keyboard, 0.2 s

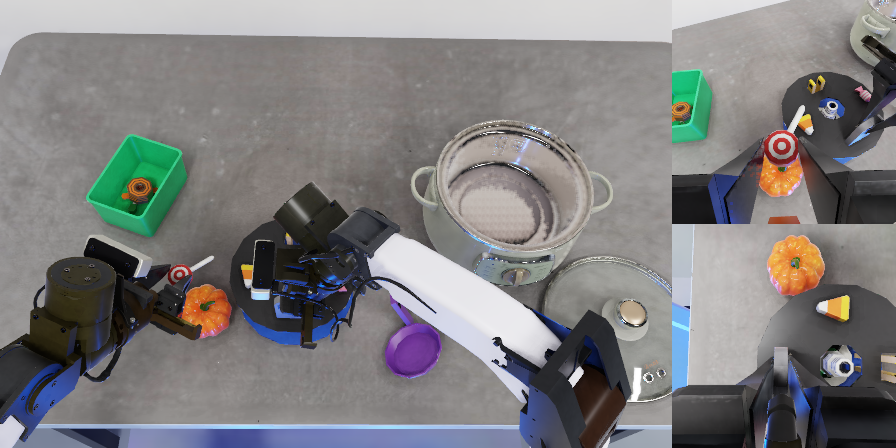R -56 779 307, -42 91 2, 2 -1 100, 10. L -193 702 309, 35 62 70, 89 0 -45, 29. Camera 904, 1 88 48, 100 -1 0

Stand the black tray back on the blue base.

R> f5 x10 L> x29
